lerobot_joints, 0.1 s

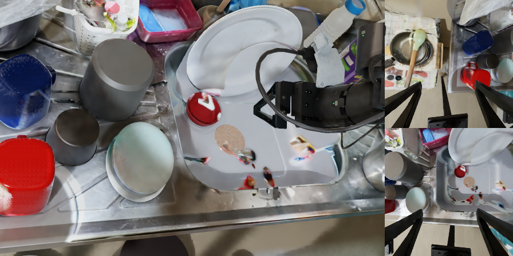R joints -10 74 70 -62 -10 -6, 294 -250 197, 43 11 -90, 1 -99 -12, 98. L joints 17 72 67 -63 14 9, 275 274 185, 42 -12 -90, 6 -99 16, 98. Camera 2 203 695, 42 -45 -79, -21 -89 40
{"right_j1.pos": -9.5, "right_j2.pos": 73.8, "right_j3.pos": 70.4, "right_j4.pos": -62.2, "right_j5.pos": -10.1, "right_j6.pos": -6.1, "right_grip.pos": 100, "left_j1.pos": 17.5, "left_j2.pos": 71.7, "left_j3.pos": 67.0, "left_j4.pos": -63.2, "left_j5.pos": 13.8, "left_j6.pos": 9.1, "left_grip.pos": 100}

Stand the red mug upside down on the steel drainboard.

{"right_j1.pos": -9.5, "right_j2.pos": 73.8, "right_j3.pos": 70.4, "right_j4.pos": -62.2, "right_j5.pos": -10.1, "right_j6.pos": -6.1, "right_grip.pos": 100, "left_j1.pos": 18.2, "left_j2.pos": 71.4, "left_j3.pos": 69.4, "left_j4.pos": -65.5, "left_j5.pos": 16.2, "left_j6.pos": 12.2, "left_grip.pos": 100}
